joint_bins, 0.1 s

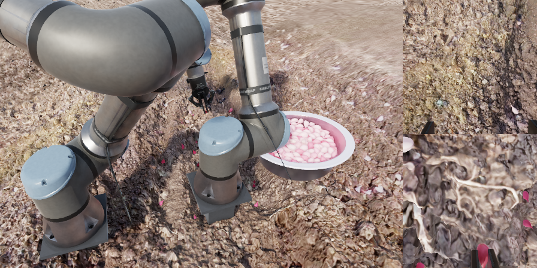R joints -84 -117 -111 -59 82 13, 486 -336 86, -28 -18 -94, -9 -97 21, 12. L joints -45 -53 -111 -86 70 41, 372 265 532, 47 -1 -88, 0 -100 1, 88. Camera -505 9 753, 75 -25 -61, -31 -95 0

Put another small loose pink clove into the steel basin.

118 142 121 125 133 122 1 128 128 128 128 128 128 255
